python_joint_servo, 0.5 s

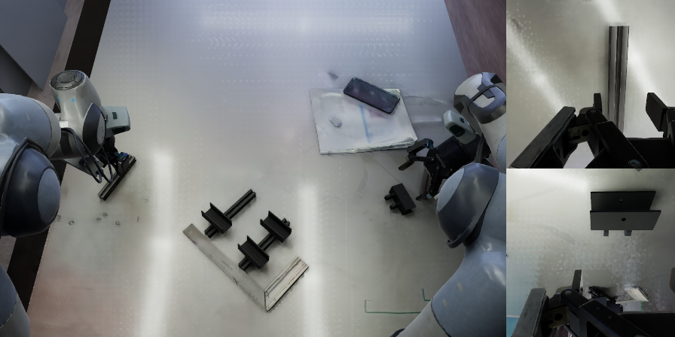R joints -35 36 9 -96 22 100 -149, 532 -437 100, -22 60 -77, -92 -38 -4, 87. L joints -2 21 7 -125 -5 146 33, 559 334 63, 0 0 -100, 41 91 0, 50. Camera -59 -81 1105, 52 3 -85, 6 -100 0
right.servo_j([-0.603, 0.627, 0.154, -1.669, 0.383, 1.737, -2.602])
right.gripper.move(0.087)
left.servo_j([-0.043, 0.364, 0.116, -2.179, -0.091, 2.548, 0.568])
left.gripper.move(0.050)

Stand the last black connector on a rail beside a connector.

right.servo_j([-0.596, 0.747, 0.145, -1.586, 0.349, 1.746, -2.593])
right.gripper.move(0.088)
left.servo_j([-0.049, 0.360, 0.122, -2.183, -0.090, 2.547, 0.566])
